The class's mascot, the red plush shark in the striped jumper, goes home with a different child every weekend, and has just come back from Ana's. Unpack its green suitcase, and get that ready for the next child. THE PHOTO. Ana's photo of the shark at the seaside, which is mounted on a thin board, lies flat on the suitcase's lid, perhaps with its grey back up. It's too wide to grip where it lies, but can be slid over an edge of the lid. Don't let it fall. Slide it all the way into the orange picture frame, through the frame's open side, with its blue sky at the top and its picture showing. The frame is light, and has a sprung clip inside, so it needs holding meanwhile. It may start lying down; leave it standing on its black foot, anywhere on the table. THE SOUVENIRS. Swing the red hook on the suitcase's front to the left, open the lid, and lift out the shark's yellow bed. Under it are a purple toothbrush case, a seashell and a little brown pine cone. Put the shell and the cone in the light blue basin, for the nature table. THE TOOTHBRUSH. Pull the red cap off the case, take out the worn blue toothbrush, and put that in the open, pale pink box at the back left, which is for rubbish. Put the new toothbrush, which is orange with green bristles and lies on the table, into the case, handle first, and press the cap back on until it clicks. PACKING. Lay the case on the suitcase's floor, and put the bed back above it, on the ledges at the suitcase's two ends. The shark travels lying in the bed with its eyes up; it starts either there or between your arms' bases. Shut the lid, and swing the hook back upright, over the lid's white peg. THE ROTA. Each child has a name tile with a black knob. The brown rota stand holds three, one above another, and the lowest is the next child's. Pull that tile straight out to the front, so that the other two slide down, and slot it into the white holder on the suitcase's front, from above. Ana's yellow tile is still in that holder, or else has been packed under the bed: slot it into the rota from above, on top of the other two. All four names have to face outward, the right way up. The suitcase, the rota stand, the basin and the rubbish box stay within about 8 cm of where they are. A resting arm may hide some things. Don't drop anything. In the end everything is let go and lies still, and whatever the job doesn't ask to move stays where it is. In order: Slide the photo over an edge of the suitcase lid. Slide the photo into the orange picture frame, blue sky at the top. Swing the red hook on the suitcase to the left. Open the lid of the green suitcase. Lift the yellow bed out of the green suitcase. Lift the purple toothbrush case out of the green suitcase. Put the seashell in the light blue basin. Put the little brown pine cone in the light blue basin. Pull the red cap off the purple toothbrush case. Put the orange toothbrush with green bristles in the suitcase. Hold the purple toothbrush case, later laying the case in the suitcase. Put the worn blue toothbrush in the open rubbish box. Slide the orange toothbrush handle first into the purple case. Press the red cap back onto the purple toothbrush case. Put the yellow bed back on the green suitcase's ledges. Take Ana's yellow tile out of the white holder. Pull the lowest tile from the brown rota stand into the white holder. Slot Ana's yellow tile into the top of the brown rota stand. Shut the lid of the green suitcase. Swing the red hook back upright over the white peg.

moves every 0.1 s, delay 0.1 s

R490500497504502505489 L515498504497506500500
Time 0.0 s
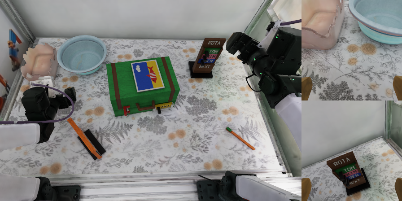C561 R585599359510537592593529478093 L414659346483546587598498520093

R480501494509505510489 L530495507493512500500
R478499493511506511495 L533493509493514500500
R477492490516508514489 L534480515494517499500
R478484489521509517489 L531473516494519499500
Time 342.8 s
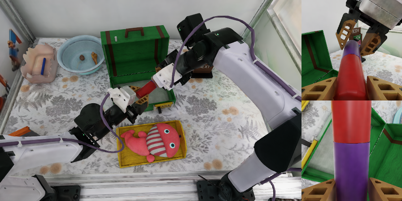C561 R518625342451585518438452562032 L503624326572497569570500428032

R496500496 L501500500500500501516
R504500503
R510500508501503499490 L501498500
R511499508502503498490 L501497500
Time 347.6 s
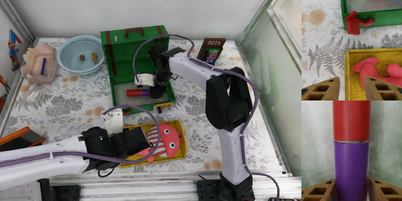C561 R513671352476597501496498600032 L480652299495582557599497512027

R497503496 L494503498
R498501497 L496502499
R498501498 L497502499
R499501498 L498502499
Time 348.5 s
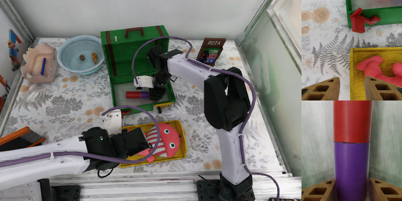C561 R512672351476597499495500600032 L479653299493582556599500513027

hold
hold
hold
R500501500500500500514
R500501500500500500514
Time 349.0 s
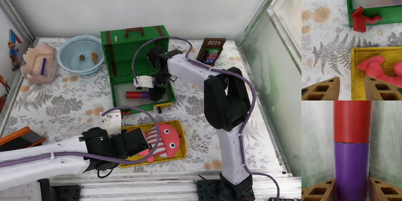C561 R512673351476597499495500600034 L479653298493582556599500513027

R500500501500500500511
R502495503
R503493505
R503493505
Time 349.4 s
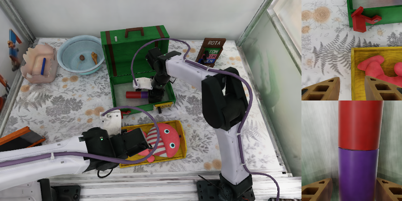C561 R511674350476597496494502600045 L479653298493582556599500513027

R503493505
R502494504
R500483505504500501500
R499473507505500502500
R502455501503502500500
R507439494500503498500
R507431496503508499500
R506430500506513500500
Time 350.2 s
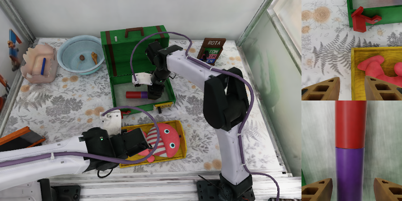C561 R510666352474597499495500600045 L479653298493582556599500513027

R510445488506519500500
R514460477505524499500
R517471465504527499493
R514477465506529500493
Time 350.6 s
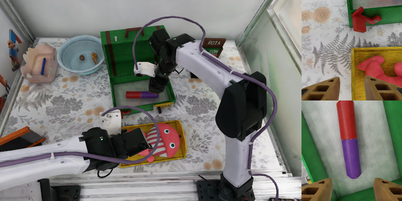C561 R512650348473596506512497599044 L479653298492582556599500513027

R512479471509530502492
R512480475510531503500
R514482476511532504495
R514483476512532505500
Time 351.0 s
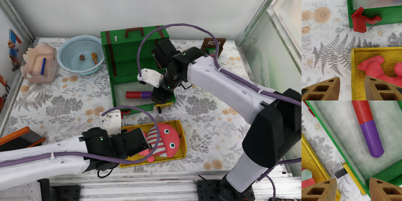C561 R516645334476596515536495593035 L479653298492582556599500513027

R516486474513533505494
R517488474514533506500
R519490474514533506500
R520492475515534507500
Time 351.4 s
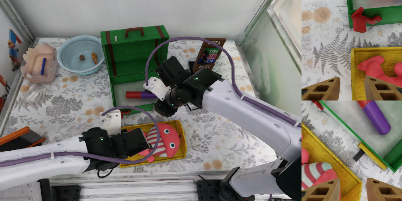C561 R521642320478594527560491580029 L479653298492582556599500513027

R522494476515533507500
R525497476514533506500
R522497487512527505500
R524499487513527505500
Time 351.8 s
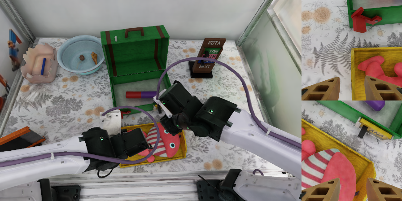C561 R526642308482590539578489562029 L479653298492582556599500513027

R529503483513527504500
R526503485512522503500
R529502485513524505500
R532504484515527506500
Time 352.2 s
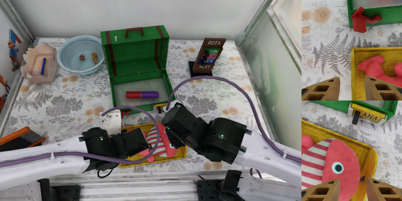C561 R530643301485586549588490546029 L479653298492582556599500513027

R530506488512522504500
R532506491513522505500
R532505496513523506500
R532507493513521505500
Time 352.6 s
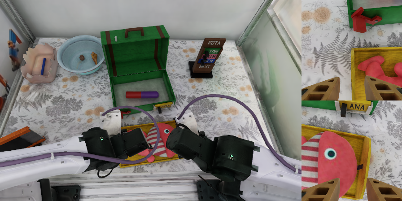C561 R536645295487581557595494530029 L479653298492582556599500513027

R528504497512517503500
R523505499511513502500
R519506500510508501500
R517506499509506500500
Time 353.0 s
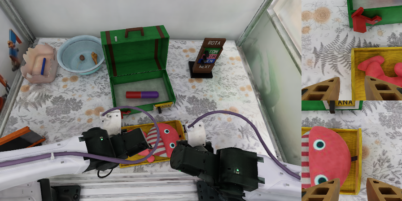C561 R539647291489578562598499519029 L479653298492582556599500513027

R515505500509505500500
R514504500509504500500
R514505501509503499500
R514505501509503499500
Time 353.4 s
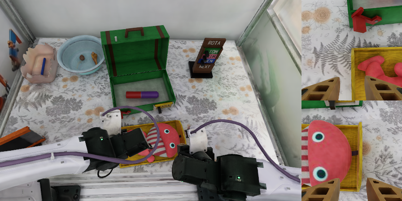C561 R540649288486576564598502519029 L479653298492582556599500513027

R514504503508504499500
R514502505508504498500
R514500507508504498500
R513500507508503497500
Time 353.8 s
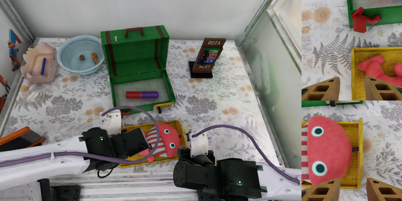C561 R540650287485575564598504518029 L479653298492582556599500513027

R513500507507503497500
R513500507507503496500
R511499507507502497500
R508498506505502498500
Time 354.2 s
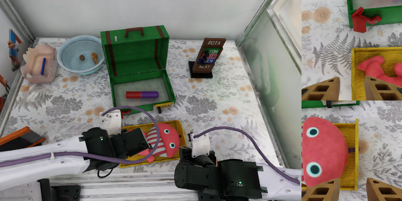C561 R542650287487574566599502517029 L479653298492582556599500513027

R504498504504501499500
R502498502
hold
hold
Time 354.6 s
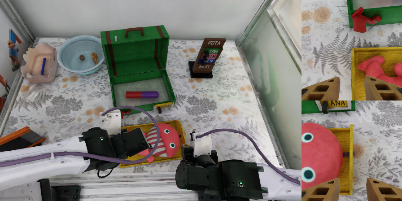C561 R544650289488571570599501516029 L479653298492582556599500513027

hold
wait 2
R494510502498498502500 L501509502
R489517504498497503500 L503517504501499499500
R484520504497496505500 L504522506
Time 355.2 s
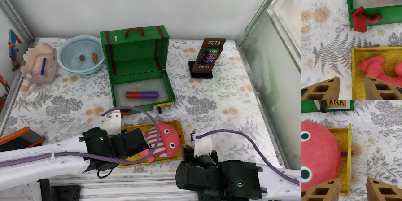C561 R545651289490571570599499516029 L478654298492582556599500513027

R478515503497495508500 L506520506501499498500
R481511503498496507500 L506514507501499497500
R487509503498497505500 L504510506
R491508502498499503500 L503508505500500499500
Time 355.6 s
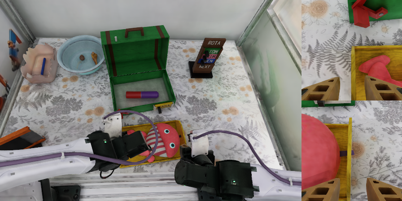C561 R544657290488570570599500517029 L478660299492582557599500514027

R493507502498499503500 L502508503
R494507502498499502500 L502508503
R495507502499500502500 L500509502499500501500
R495507502 L500509502
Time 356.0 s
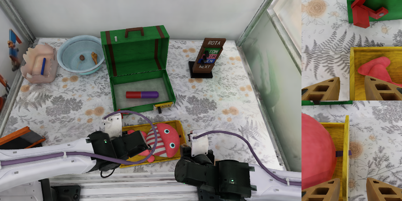C561 R545659291490570570599499516029 L479661300493582557599499514027

R493505502 L500507502
R493503502499499503500 L501505502
R491500502499499503500 L501504502
R491500501499499503500 L501504502
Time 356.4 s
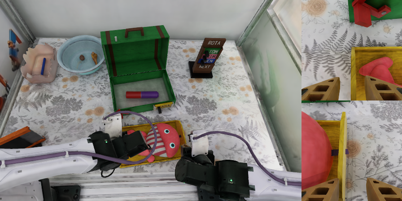C561 R546660291490570570599498516029 L478662300492582557599499515027

R491500501499499503500 L501504502
R491500501499499503500 L501504501
R492500501499499503500 L501502500
R494500500
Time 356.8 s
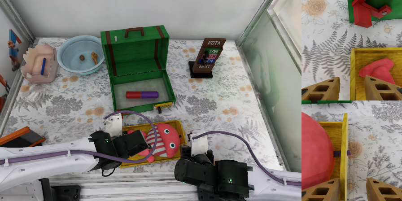C561 R545660292490570571599499516029 L478663300492582557599500515027

R495500499
R497500499
hold
hold
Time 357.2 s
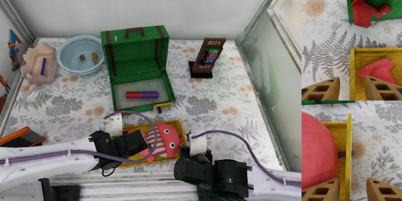C561 R544660292488570570599501516029 L478663300492582557599500515027

hold
hold
R500499500500500500471 L500501499499500500473
R500499500500500500471 L500501499500500500473
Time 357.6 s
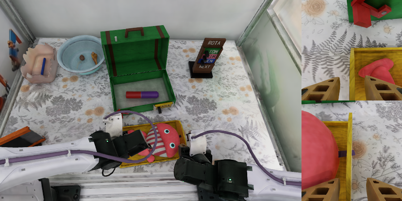C561 R544660291487571570599501517019 L478663300492582557599500514018

R500499500500500500491 L500500499500500500491
R503500500
R502500500500501499495
R503500500500501498495
R502500500
R502500500
R501495501501500500495 L500494502501500500496
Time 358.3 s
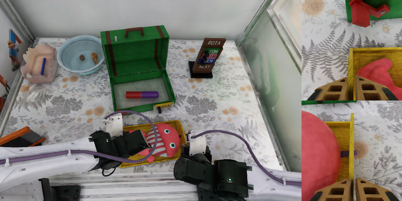C561 R543660291487571570599502517005 L479663300492582556599499514005

R501491501 L500488504503499500496
R504482500501500496495 L494477501501500503496
R508474499499499492495 L488466499500500506496
R506461500499498493495 L488452499499501506496
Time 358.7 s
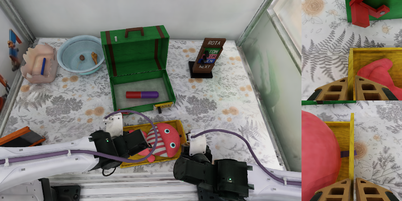C561 R543658291488571569599500517005 L479662300492582556599499515005

R504454501499496495495 L488445499499502506496
R492448504499492499495 L493442503498504504496
R481445507499488503496 L499442507498506503496
R478455518499487504496 L498454516497506503496
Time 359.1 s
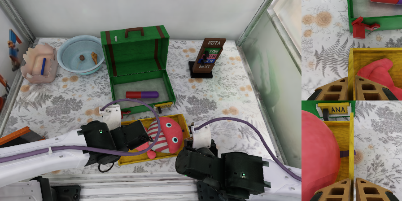C561 R543644293489572568599499517005 L479648301492583555599500516005

R476465527500487506496 L498466523496506503496
R473473530500487507496 L499477524496506503496
R474479535500488507496 L498484527495505504496
R476482540501489507496 L497486530495505504496
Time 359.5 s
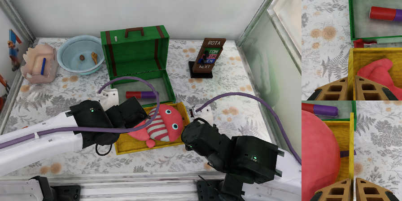C561 R541636301487574566598501518005 L477639309490585552599501517005

R478482545502489507496 L497487534495504504496
R479482547502490506496 L496487536495504504496
R481482549502491506496 L495486537495504504496
R481482548503491505496 L494486535495503504496
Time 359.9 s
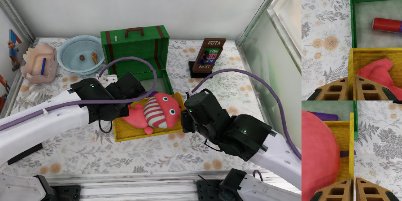C561 R539636314485578560598504520005 L475638320488588546598504519005

R482482549504492505496 L494486535496503503496
R483482549504493505496 L494486536497502503496
R484481551504493505496 L495485537497502502496
R486484552505494505496 L497488540499501501496
